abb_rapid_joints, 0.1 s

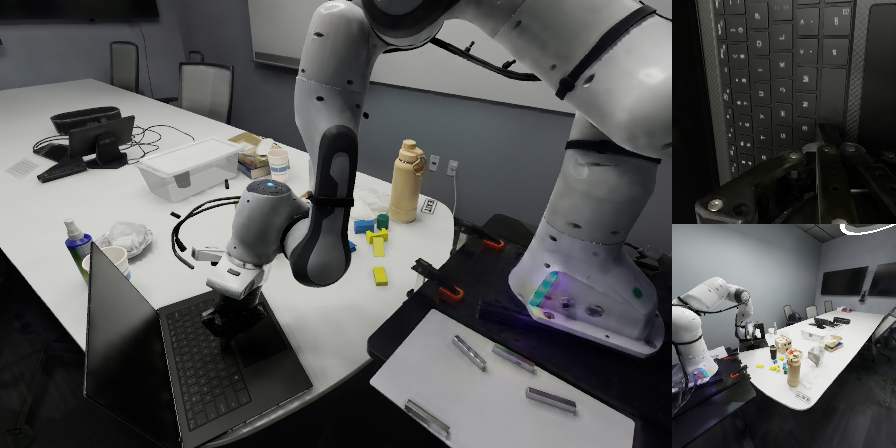R joints 19 59 12 -114 -37 188 -101, 454 400 29, 12 35 -93, -31 -87 -37, 0. Camera 3 593 605, 54 -64 -54, -76 -66 1
MoveAbsJ [18.7,58.5,11.8,-114.1,-36.5,188.3,-101.4], vmax, fine, tool0;
g_MoveTo 0.3;

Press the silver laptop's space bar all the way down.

MoveAbsJ [19.1,59.9,11.4,-112.9,-36.5,189.1,-101.5], vmax, fine, tool0;
